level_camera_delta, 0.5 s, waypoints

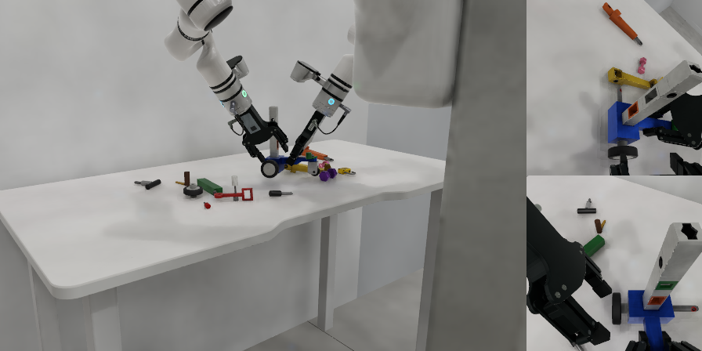R 73 256 1124, -48 87 10, 29 5 96, 18. L 21 224 1074, 51 78 37, 86 -45 -24, 56. Camera 318, 0 26 97, 100 0 0

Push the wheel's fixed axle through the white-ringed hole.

R472511501495500501482 L500500500500500500501
